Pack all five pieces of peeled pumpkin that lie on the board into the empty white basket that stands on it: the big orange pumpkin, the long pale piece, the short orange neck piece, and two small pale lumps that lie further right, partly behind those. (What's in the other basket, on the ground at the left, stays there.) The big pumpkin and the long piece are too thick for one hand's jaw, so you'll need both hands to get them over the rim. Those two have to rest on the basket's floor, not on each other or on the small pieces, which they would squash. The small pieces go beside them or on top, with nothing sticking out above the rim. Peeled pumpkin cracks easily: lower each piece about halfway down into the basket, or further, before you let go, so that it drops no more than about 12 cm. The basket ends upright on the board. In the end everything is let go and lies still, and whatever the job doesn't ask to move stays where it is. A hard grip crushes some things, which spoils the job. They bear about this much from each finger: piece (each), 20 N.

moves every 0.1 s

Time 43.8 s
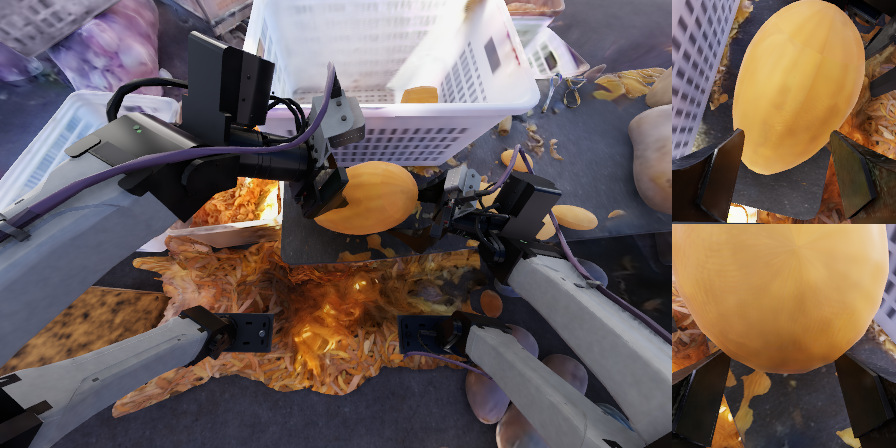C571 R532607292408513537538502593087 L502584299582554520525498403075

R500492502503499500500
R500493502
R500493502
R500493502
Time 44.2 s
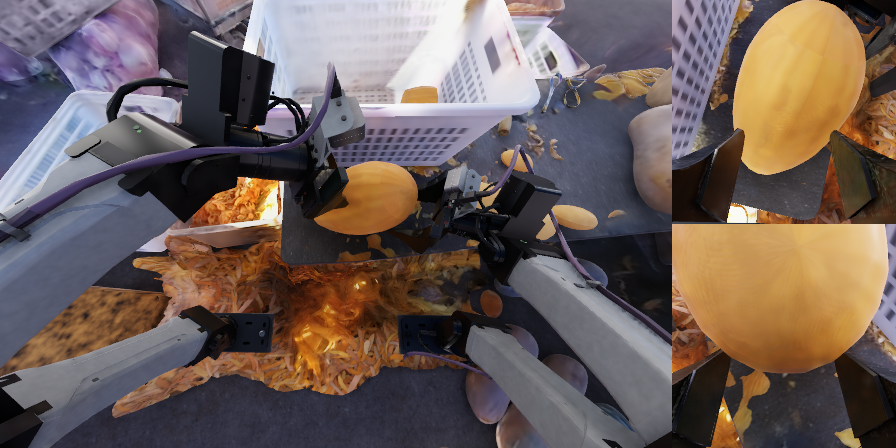C571 R532607292408513537537501593087 L502584299582554520525498403075

R500493502
R500495501
L500501498
R501503499 L500502499
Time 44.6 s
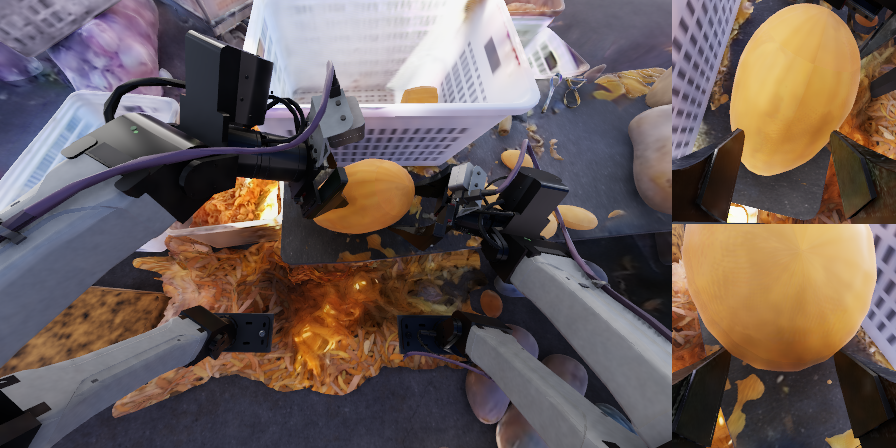C571 R532604293407511535535497594087 L502583298582554520525498403075

R501505499497502500500 L500502499
R501506499496502500500
R500506499497502500500
R500506499497502500500
R501512495492506501500 L487502500500501499500
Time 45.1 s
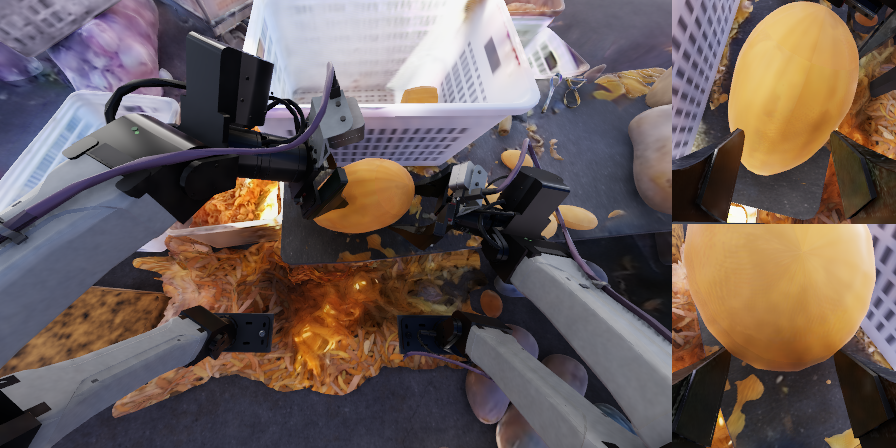C571 R532604294407511536536497593087 L502584298582554520525498403075

R502520490487509501500 L474503500500502497500
R504521489488508501500 L464505500500504495500
R507521490490506501500 L460506498501506494500
R509521491492504502500 L464511494501509493500
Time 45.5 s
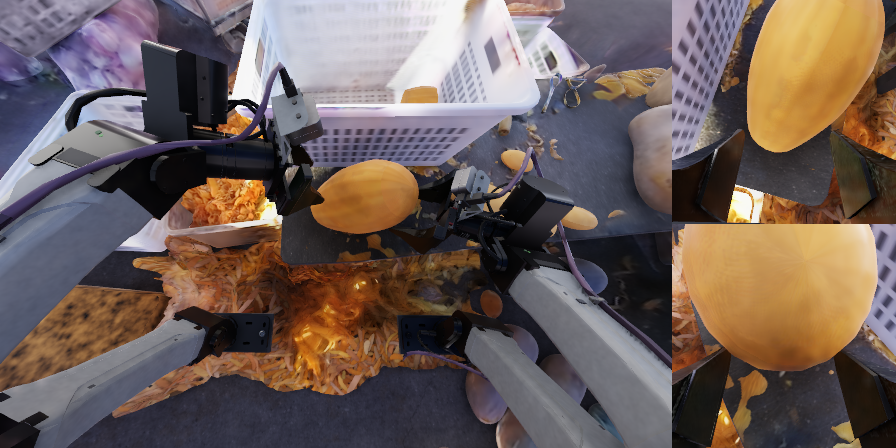C571 R533605292410511542542500591087 L490586301583551523528497404075

R510522490494503502500 L466516491501511492500
R509522489496502502500 L473520491501512491500
R508521488498500502500 L479523492501512490500
R505520488500499502500 L488528493501512490500
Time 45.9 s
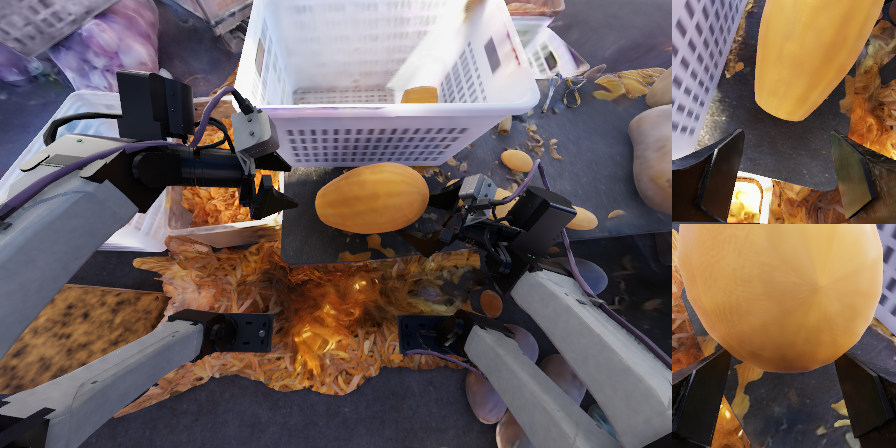C571 R538610292413512548549503587087 L479592301587545520523498403075

R505519490501499502500 L491533494499510491500
R505519491502499501500 L494533495499509492500
R505519493503499501500 L495531497501508492500
R505519494503500500500 L497531499502507491500
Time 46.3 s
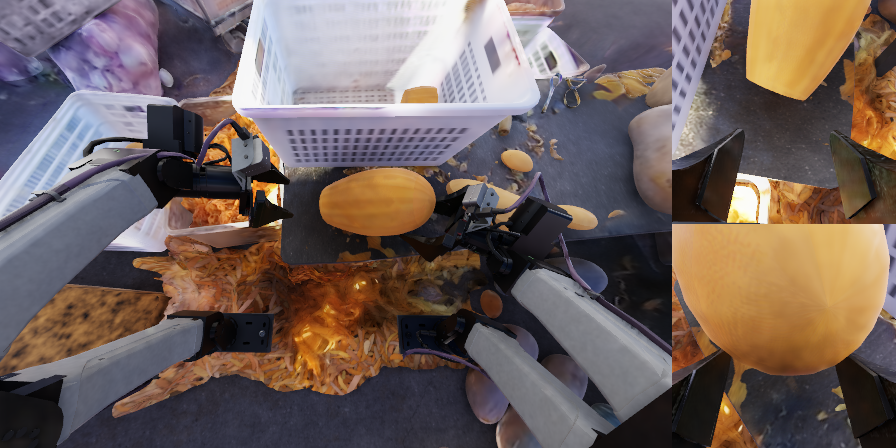C571 R542614291415512551552505585087 L476603300590542514517495402075

R505519494504500500500 L498532501502506491500
R505518496504500499500 L502530503503506490500
R505516499505500498500 L505527504503506490500
R505515500506500498500 L509524504503505490500
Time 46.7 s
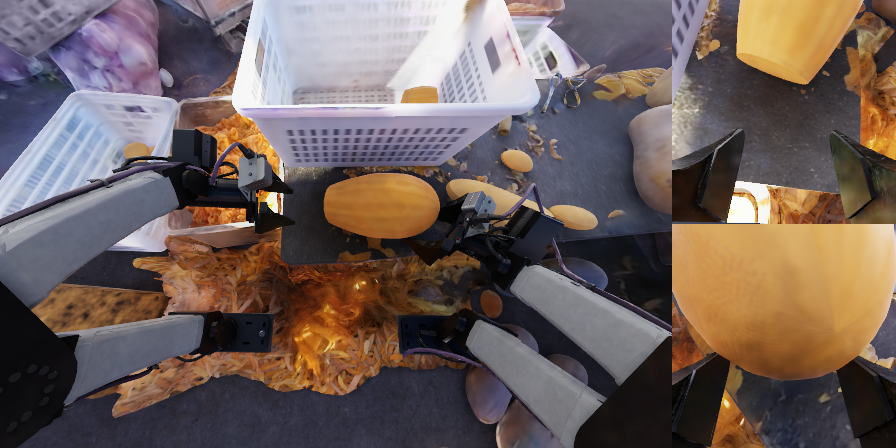C571 R545621290417514555556508583087 L476614301592537510513494401075

R505514501507500498500 L511523504503505490500
R506514502507500497500 L515522504503505489500
R506513503508500497500 L518522504502505489500
R506513504508499496500 L522520502501505489500
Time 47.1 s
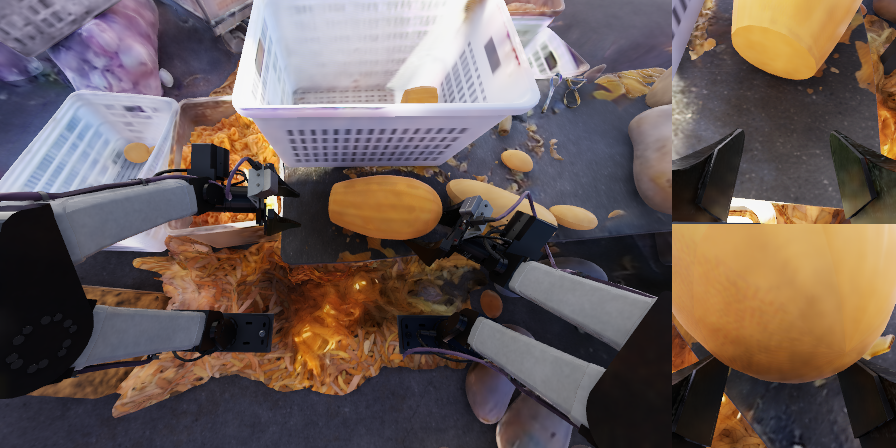C571 R548626291421517558560509579087 L479623302595531509510497401075

R505513503507499497500 L525517502501505489500
R503512501506499497500 L525513502500504490500
R503511501506499497500 L525510502500504491500
R506515501503501497500 L525507503500504492500
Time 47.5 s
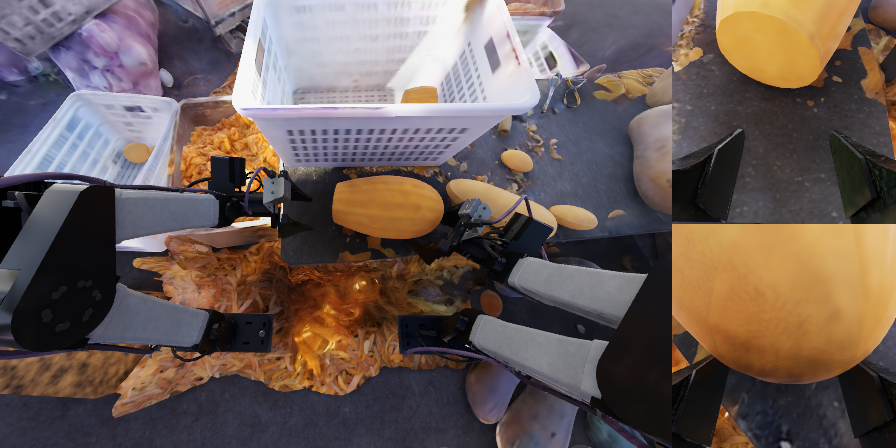C571 R550629292421516559561505579087 L486628302596526506507497400075

R507519500501502496500 L525506502500504492500
R507520499498503497500 L525505501500503493500
R507520498497503497500 L525505500499503494500
R504516498497503498500 L518502501500502495500
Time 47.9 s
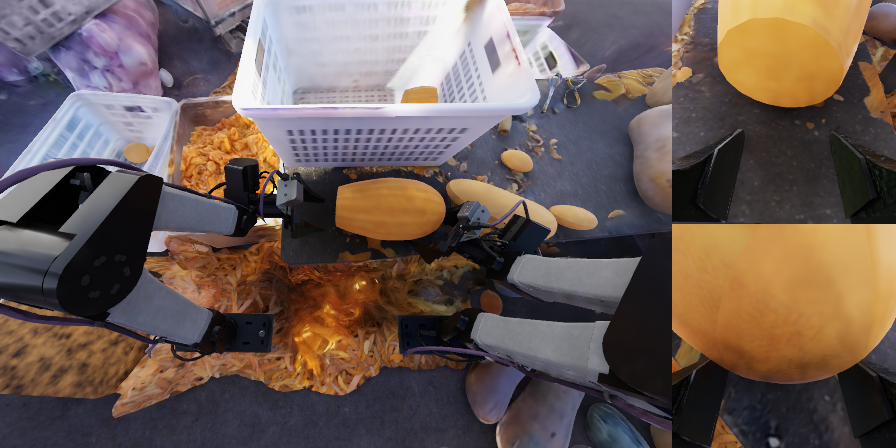C571 R552632293423517561562501578087 L493630302598520503504498400075

R504517496496502498500 L515502503500501496500
R503516495495502499500 L513504502
R501515494495501500500 L514507500
R499514493494501501500 L510508499
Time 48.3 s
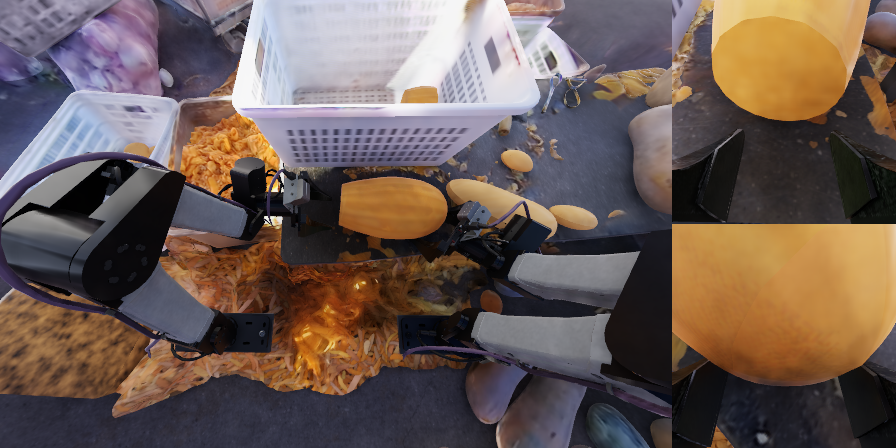C571 R554633294424518562563497578087 L497629303599517502503499400075

R499516492493501501500 L505508500
R500518492492501501500 L502508500
R499515492493500502500 L501509499497500501500
R496512491494499504500 L501510499497500501500
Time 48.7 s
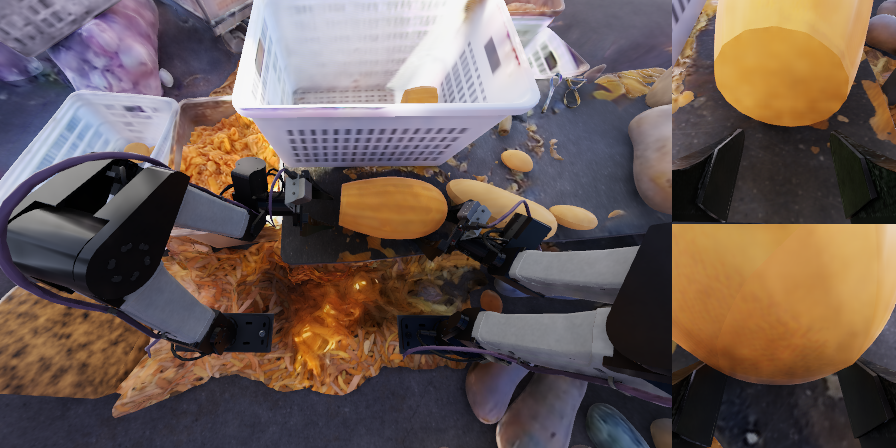C571 R555634295424518562562494578087 L498628303599516503503500400075

R494509490494499505500 L501510498497500501500
R493507489494499506500 L501509499
R493508489493499506500 L501505500
R493508489493499506500
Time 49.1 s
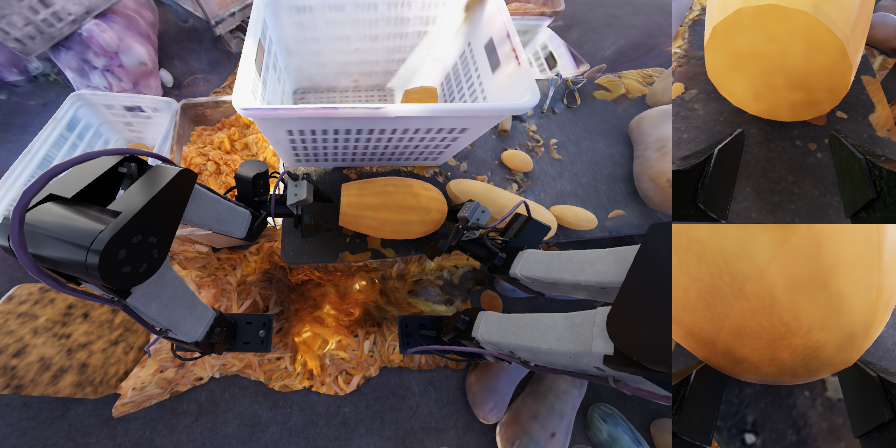C571 R555634296424517562562493578087 L498631302598517502503497400075

R493508489493499506500
R493508489493499506500
R493508489492499506500
R494508489492500506500
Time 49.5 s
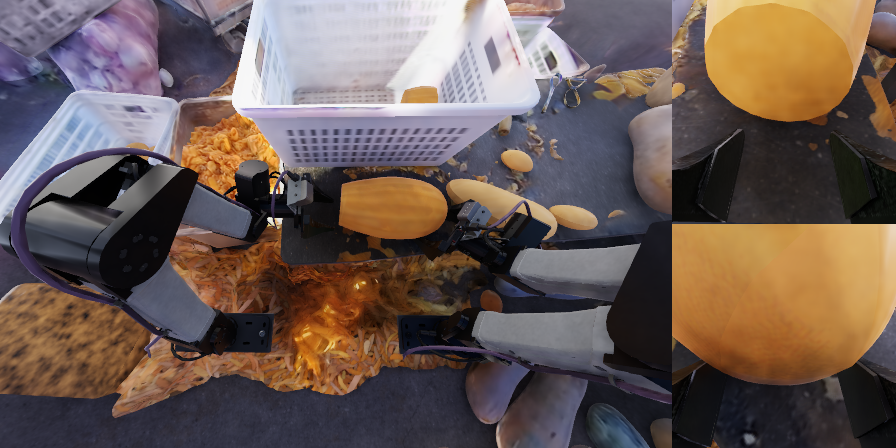C571 R554634295423517561561493579087 L498631302598517503503497400075

R494508489492500506500
R495508491493500504500
R496507493495500502500
R498504496497501501500
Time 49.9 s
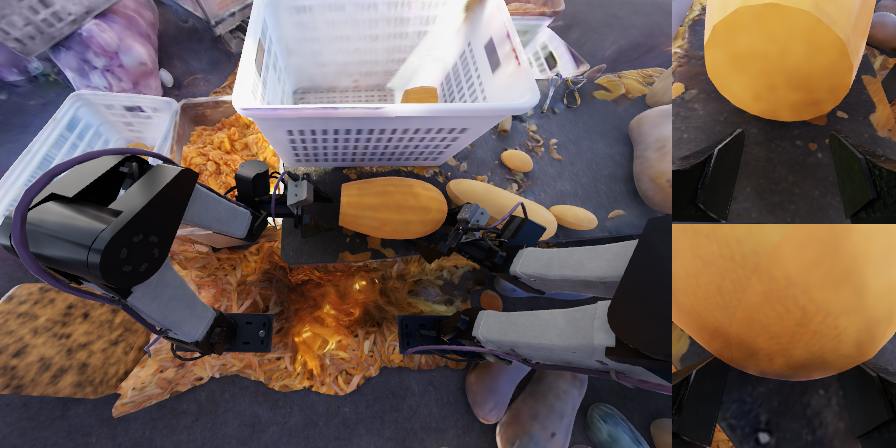C571 R553635293422516560561499579087 L498631302598517503503497400075

R499503498
R499503498
R499503497
R500502498
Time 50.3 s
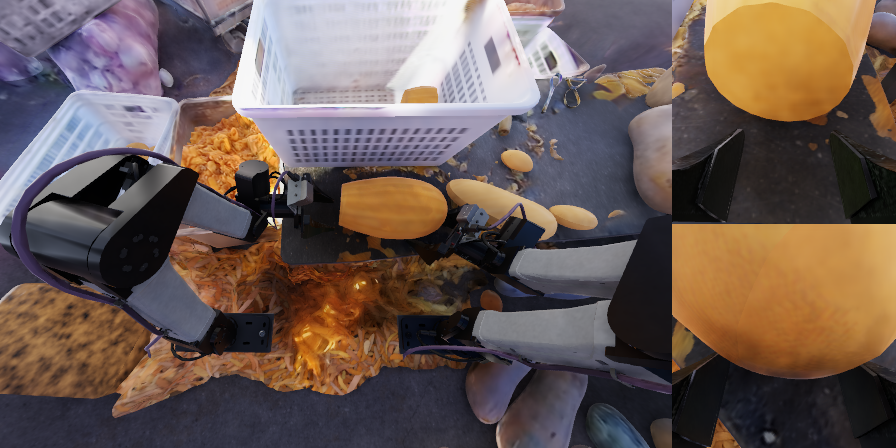C571 R553635293422516560561501579087 L498631302598517503503497400075

hold
hold
hold
hold
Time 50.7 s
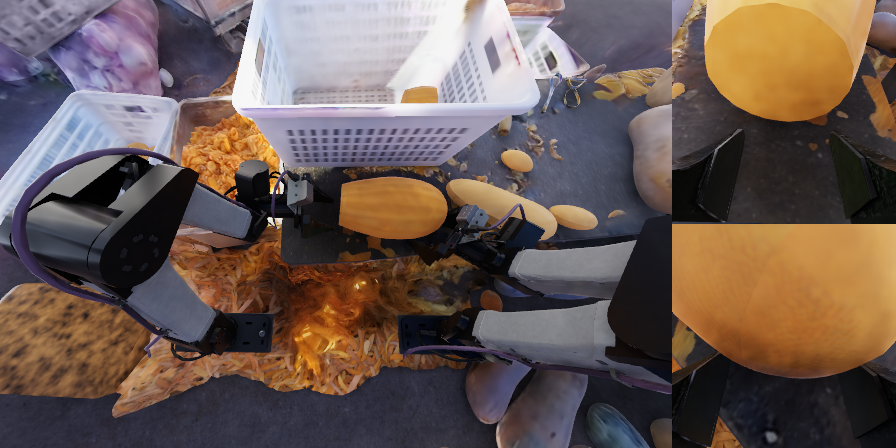C571 R553635292422516560561501579087 L498631303598517503503497400075

hold
hold
hold
hold
